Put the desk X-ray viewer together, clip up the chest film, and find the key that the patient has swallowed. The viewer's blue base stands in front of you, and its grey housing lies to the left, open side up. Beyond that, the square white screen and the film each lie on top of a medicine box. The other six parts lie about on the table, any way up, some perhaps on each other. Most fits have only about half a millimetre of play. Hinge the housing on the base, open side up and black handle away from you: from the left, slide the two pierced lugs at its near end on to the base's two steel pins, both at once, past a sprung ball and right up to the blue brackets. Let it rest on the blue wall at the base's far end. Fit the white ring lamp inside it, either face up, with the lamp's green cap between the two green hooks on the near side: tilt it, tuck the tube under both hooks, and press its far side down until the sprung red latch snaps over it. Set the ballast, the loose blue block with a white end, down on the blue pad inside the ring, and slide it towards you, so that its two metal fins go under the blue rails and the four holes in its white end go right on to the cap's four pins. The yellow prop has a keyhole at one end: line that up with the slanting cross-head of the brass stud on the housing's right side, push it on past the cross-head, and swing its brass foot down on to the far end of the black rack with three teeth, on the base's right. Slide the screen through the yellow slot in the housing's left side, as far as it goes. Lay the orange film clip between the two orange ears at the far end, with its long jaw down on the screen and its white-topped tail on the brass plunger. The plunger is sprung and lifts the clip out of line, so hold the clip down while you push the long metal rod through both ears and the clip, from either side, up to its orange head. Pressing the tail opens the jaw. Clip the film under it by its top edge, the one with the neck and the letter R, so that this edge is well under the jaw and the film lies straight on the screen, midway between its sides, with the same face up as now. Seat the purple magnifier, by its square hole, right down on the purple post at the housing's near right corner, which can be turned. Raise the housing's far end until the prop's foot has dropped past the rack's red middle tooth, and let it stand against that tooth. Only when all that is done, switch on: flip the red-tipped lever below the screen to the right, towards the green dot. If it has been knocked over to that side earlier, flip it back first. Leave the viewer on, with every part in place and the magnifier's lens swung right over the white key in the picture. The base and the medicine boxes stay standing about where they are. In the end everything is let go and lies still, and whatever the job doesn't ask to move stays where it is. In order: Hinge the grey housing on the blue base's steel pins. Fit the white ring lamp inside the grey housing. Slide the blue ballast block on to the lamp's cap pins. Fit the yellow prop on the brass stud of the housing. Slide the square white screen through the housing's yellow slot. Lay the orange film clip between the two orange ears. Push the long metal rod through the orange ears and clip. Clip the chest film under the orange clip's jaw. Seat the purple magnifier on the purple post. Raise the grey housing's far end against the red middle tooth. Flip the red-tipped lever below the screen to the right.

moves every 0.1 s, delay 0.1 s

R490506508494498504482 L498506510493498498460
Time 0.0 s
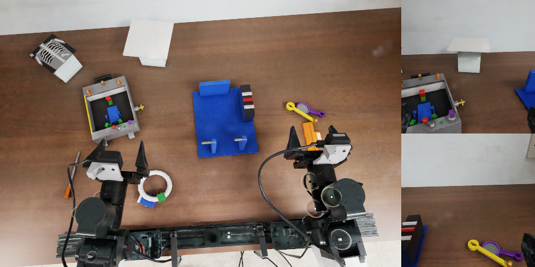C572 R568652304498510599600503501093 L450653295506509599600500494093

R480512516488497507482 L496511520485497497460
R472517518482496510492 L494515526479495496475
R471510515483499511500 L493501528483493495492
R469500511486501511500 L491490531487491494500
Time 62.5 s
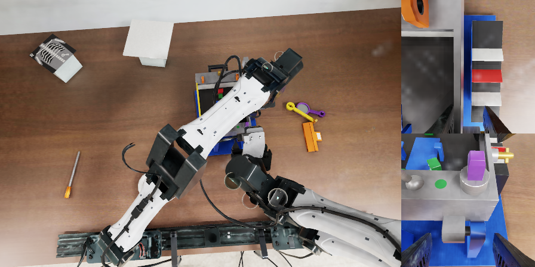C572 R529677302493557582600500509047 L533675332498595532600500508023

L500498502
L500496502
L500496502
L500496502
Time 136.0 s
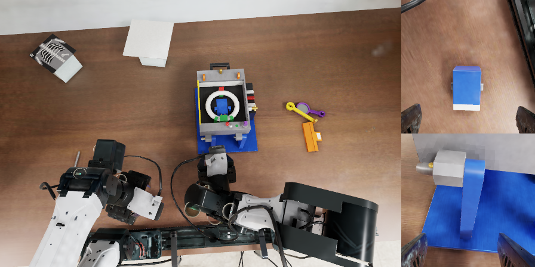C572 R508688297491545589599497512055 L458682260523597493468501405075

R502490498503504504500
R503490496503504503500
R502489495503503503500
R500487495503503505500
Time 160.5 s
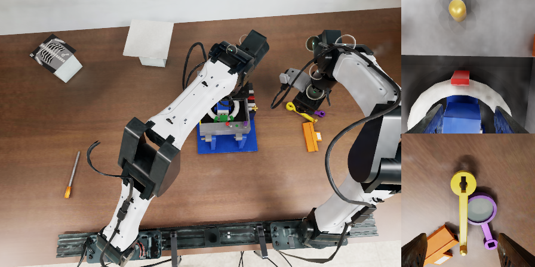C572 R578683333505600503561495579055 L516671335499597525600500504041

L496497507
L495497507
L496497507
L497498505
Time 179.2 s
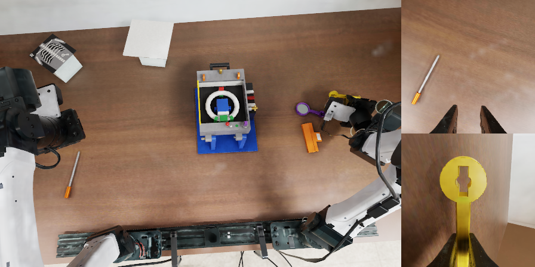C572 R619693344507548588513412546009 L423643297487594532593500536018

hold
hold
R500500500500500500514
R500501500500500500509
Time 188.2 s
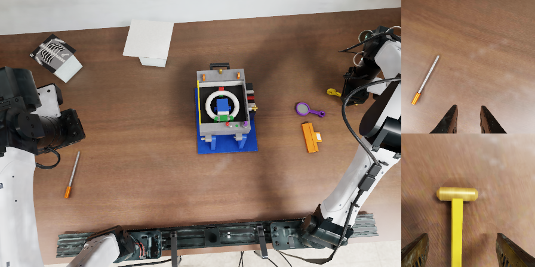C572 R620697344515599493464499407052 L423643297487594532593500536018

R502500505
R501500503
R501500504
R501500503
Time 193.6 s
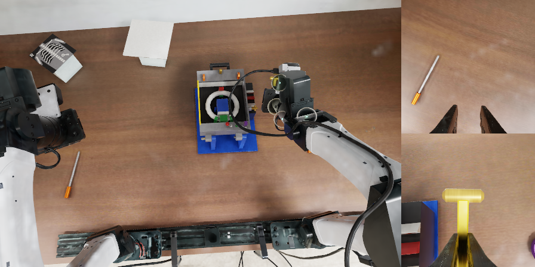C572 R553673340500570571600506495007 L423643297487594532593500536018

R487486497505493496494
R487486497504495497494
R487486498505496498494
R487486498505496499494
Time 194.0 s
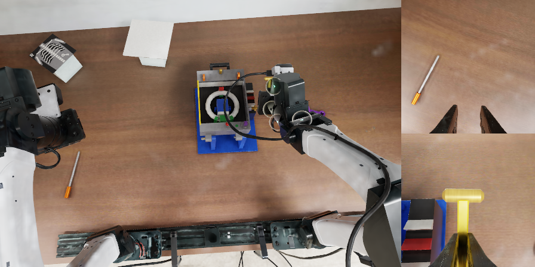C572 R549672339498568573600502502007 L423643297487594532593500536018

R487486498504497499494
R489487498504497500494
R491487499504497500494
R494488500503498500494
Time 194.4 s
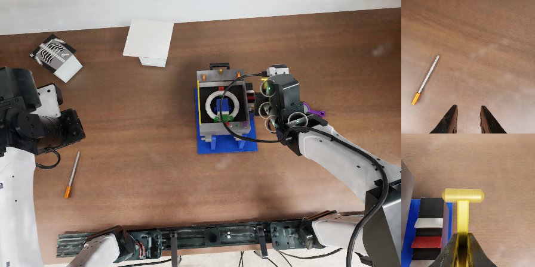C572 R546672339497568574600500503007 L423643297487594532593500536018

R494488500503498500494
R494487500504498501494
R494488500503498501494
R495488500503498501494
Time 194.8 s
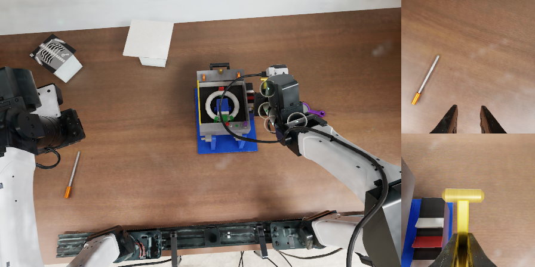C572 R546672339497567574600500504007 L423643297487594532593500536018

R496490501503498501494
R498493500
R498497500
R498499500
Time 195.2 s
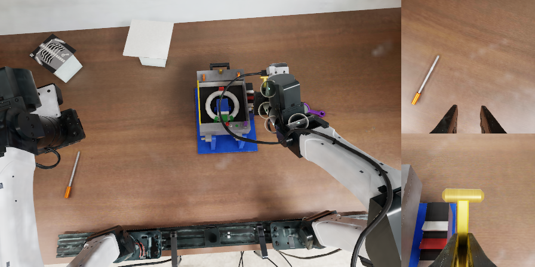C572 R545669339496565575600501504007 L423643297487594532593500536018

hold
hold
R496500500
R493500499
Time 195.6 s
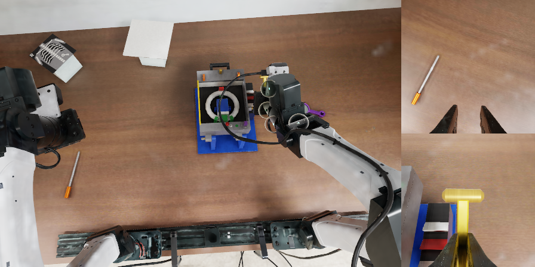C572 R545669339496565576600501505007 L423643297487594532593500536018

R492499499
R492499500
R496499501
R499499502500503500494
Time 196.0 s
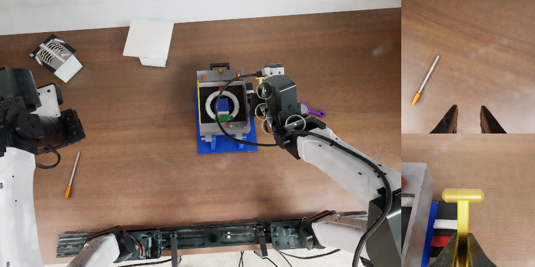C572 R542669338494565576600501508007 L423643297487594532593500536018

R502499503500504500494
R503499503500504500494
R503499503500504500494
R503499503500504500494
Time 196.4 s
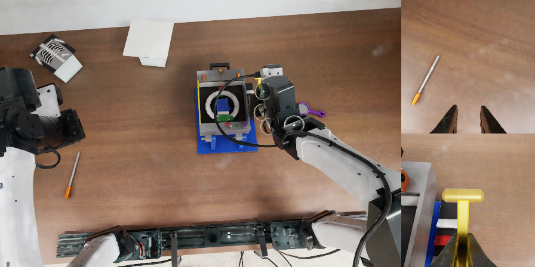C572 R541669338494565576600500508007 L423643297487594532593500536018

R502498503500503501494
R501499503
R501501502
R501502501
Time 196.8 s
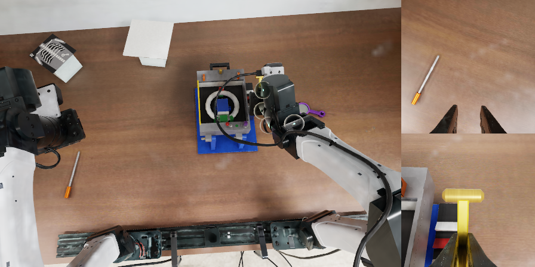C572 R542668338495564576600501505007 L423643297487594532593500536018

R501503500
R501504500
R501503500
hold
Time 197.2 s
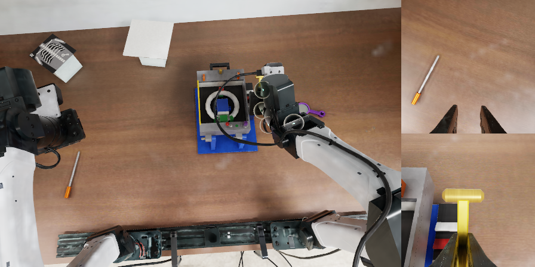C572 R542668338496565576600501505007 L423643297487594532593500536018

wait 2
R497501500
R494501500
R495500500
R496499500
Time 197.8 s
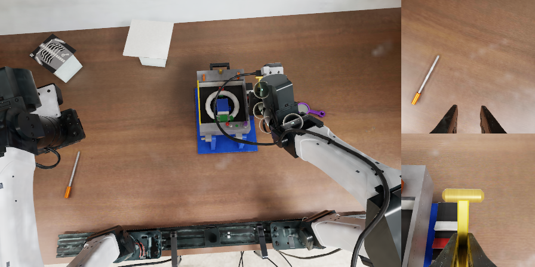C572 R542669338496565576600501505007 L423643297487594532593500536018

R497498500
R497499499
R497499499
R497499499
R498499500
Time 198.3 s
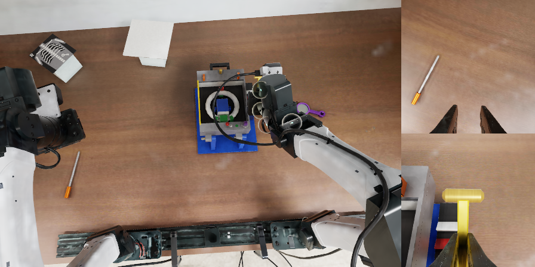C572 R541669338496565576600501504007 L423643297487594532593500536018

R498499500
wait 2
R501499499
R504498499
R504498498
R504498498
R504498499
R504498499
R503498498
R502498498
R502498498
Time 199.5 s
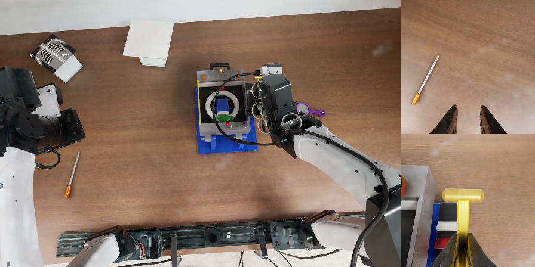C572 R541669338496565576600501504007 L423643297487594532593500536018

R502499498
R502501498
R502501498
R501502498
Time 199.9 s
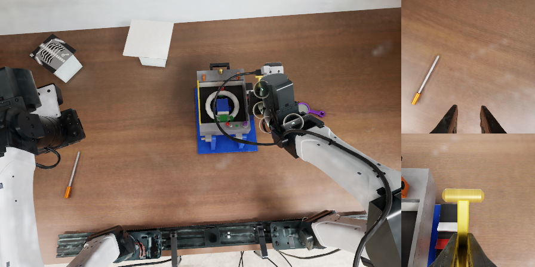C572 R541668338495565576600502505007 L423643297487594532593500536018

R501503498
R501504499
R501502499
hold
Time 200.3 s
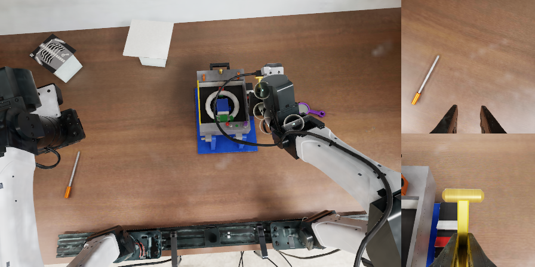C572 R542668338495565576600501505007 L423643297487594532593500536018

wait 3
R498500500500501500494
R495500500
R496500501
R498500501
R498500501
R498500501
R498500501
R498500501
R498500501
R498500501
R499500502
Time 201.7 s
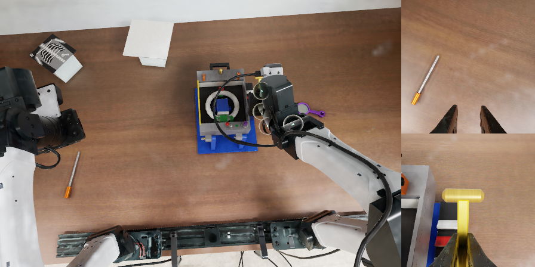C572 R541668338496565576600501505007 L423643297487594532593500536018

R499500502
R499500502
R499499502
R499499502
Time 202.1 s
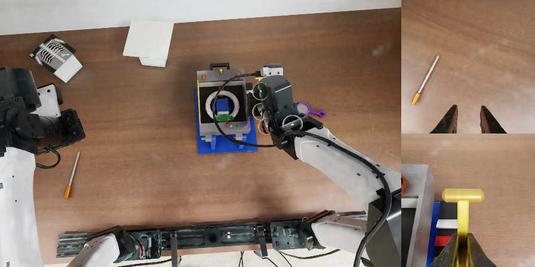C572 R541668337496565576600501504007 L423643297487594532593500536018

R499498502
R499498501
hold
hold
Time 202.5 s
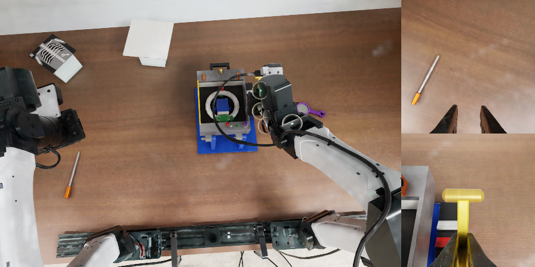C572 R541668338496565576600501504007 L423643297487594532593500536018

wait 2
R502502501
R504503503
R504504503
R504503502
R503502501
R503502501
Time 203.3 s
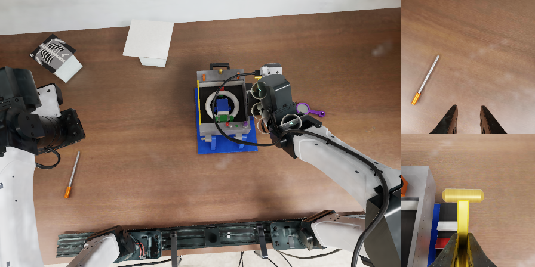C572 R541669338496565576600501504007 L423643297487594532593500536018

R503502501
R503502501
R502503500
R501503499
R500503498
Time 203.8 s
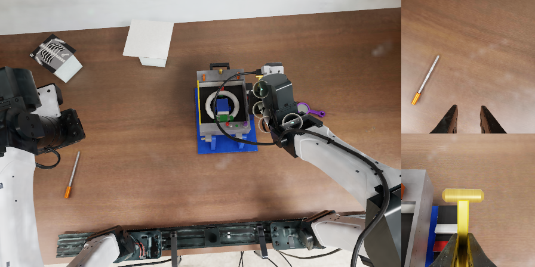C572 R542668339496565576600501504007 L423643297487594532593500536018

R500503498
R500503498
R501503498
R501503498
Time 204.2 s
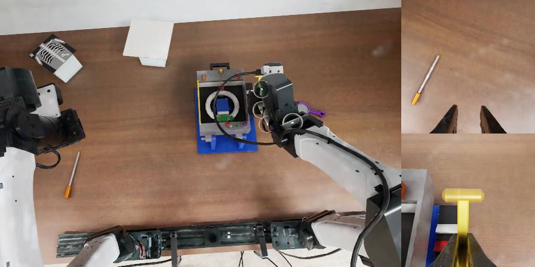C572 R542668339496565576600501505007 L423643297487594532593500536018

R501503498
R501503498
R501502498
hold
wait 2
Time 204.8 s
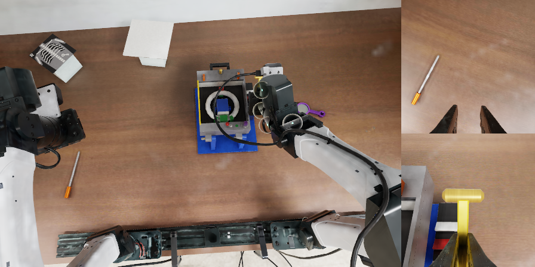C572 R542669338496565576600501505007 L423643297487594532593500536018

hold
R498500500
R495500500
R495500500
R497500501
R497499501
R497498501
R497498501
R497498501
R498498501
R499498501
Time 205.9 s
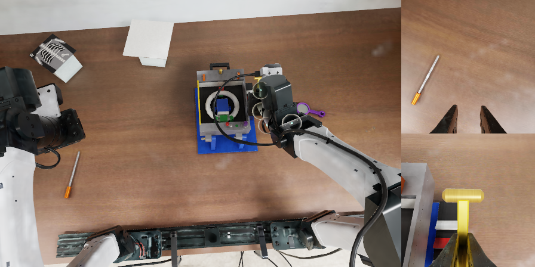C572 R541670338496566575600501505007 L423643297487594532593500536018

R499497502
R499497502
R499497502
R499497502
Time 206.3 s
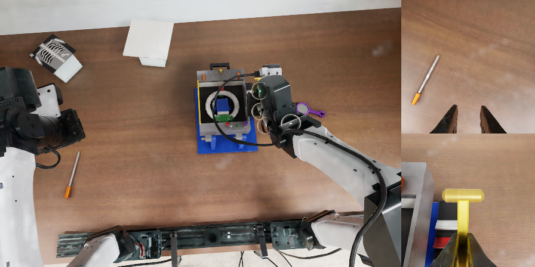C572 R541670338496566575600501504007 L423643297487594532593500536018

R499497502
R499497502
R499497502
R499498501
hold
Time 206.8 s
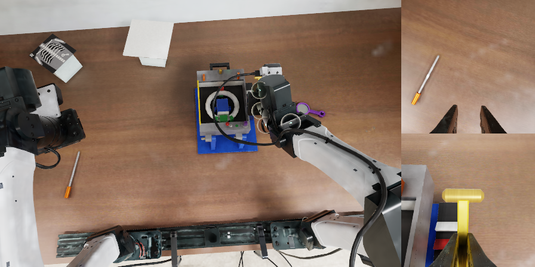C572 R541669339497565576600501504007 L423643297487594532593500536018

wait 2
R502498500
R504496501
R504496501
R503496500
R502497500
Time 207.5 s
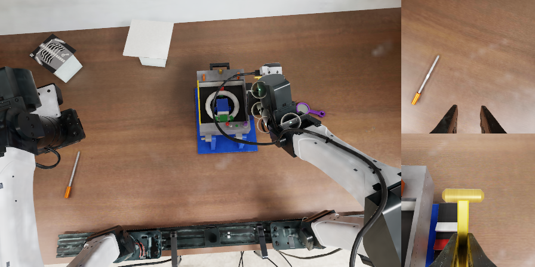C572 R541669339497565576600501504007 L423643297487594532593500536018

R502497500
R502497500
R502497500
R502497500
R502497500
R501496500
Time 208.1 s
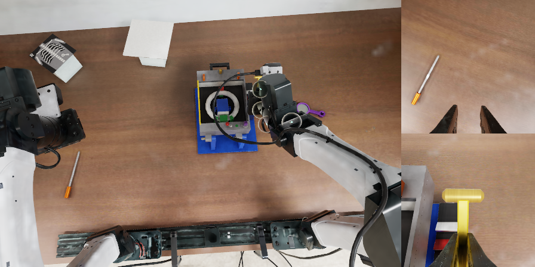C572 R541669339496566575600501504007 L423643297487594532593500536018

R501496499
R501497500
hold
hold
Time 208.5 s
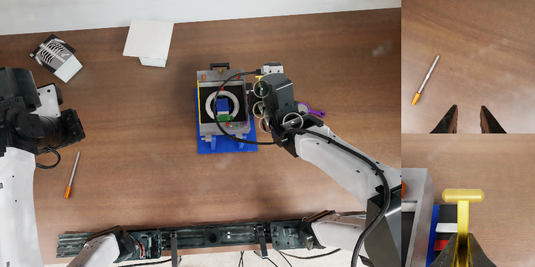C572 R542668339496565576600501505007 L423643297487594532593500536018

hold
R498500500
R495500500
R496500500
R497500501
R497500501
R497500501
R497500501
R497500501
R498500500
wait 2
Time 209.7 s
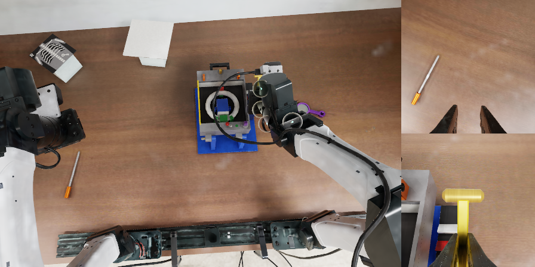C572 R541668339496565576600501505007 L423643297487594532593500536018

hold
hold
R499502500
hold
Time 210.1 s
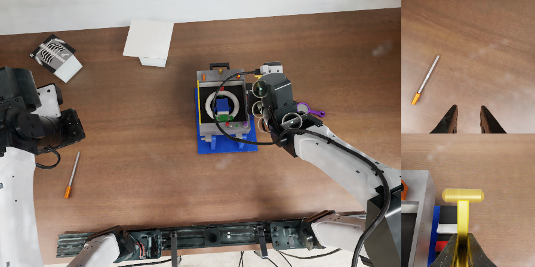C572 R541668339496565576600501504007 L423643297487594532593500536018

R499502500
hold
R499502500
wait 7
R501503498
R504504496
R504504496
R504505496
R504505496
R505505496
R505505495
R505505495
R504505495
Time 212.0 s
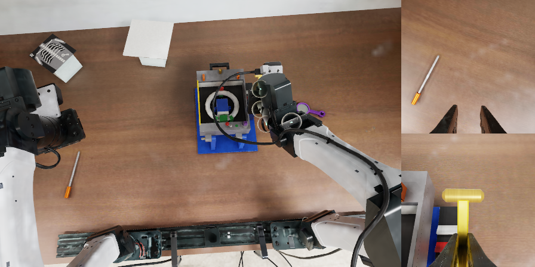C572 R541668339496565576600501504007 L423643297487594532593500536018

R503502497
R502499499
R502497500
R502497500
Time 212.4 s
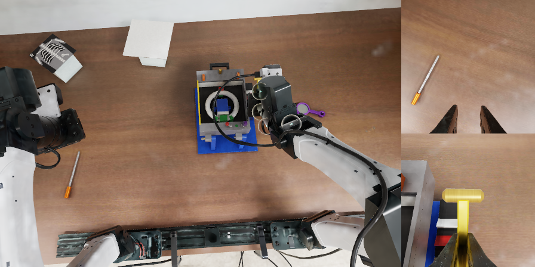C572 R541670338496566575600501505007 L423643297487594532593500536018

R502497500
R502496500
R501496500
R501498501
hold
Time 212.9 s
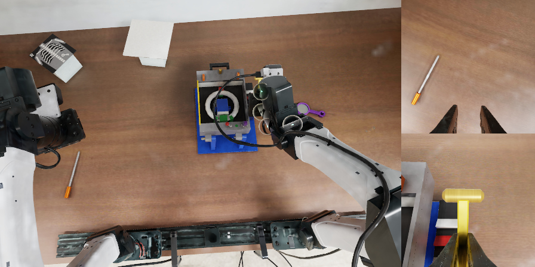C572 R542669338496565576600502505007 L423643297487594532593500536018

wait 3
R501500501
R502499501
R501499501
hold
hold
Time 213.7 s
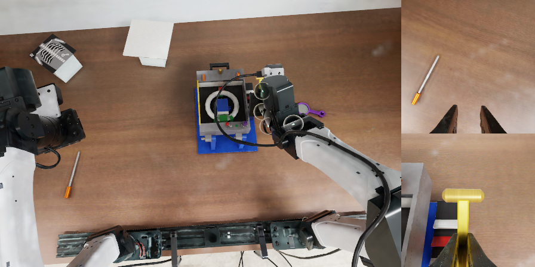C572 R542669338496565576600501504007 L423643297487594532593500536018

hold
R497499500
R494499500
R493499500
R495499501
R495499501
R496499501
R496499501
R496499501
R497499501
R499499502
R499499502
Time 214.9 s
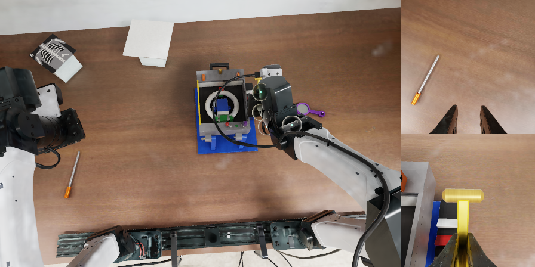C572 R541669337496565576600501505007 L423643297487594532593500536018

R499499502
hold
hold
R500502500
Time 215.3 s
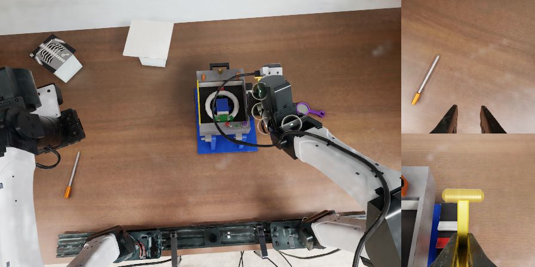C572 R541668338496565576600501504007 L423643297487594532593500536018

hold
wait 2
R497501500
R495501500
R492500499
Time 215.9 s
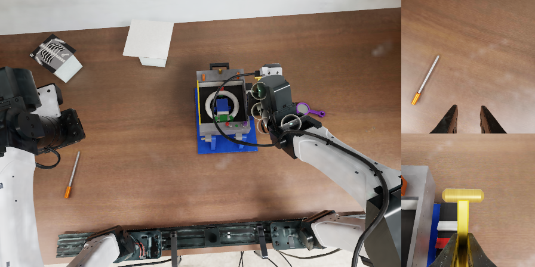C572 R541669338497565576600501504007 L423643297487594532593500536018

R491501499
R494501499
R498502499
hold
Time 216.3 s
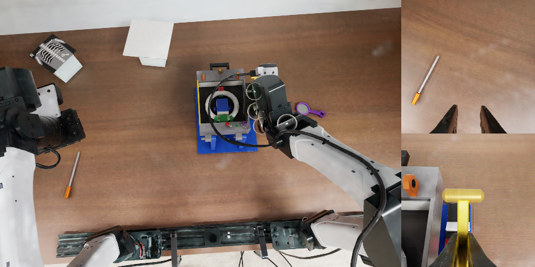C572 R538668338496565576600501504007 L423643297487594532593500536018

hold
hold
R500502499
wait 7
R497501499
R494502499
R493502499
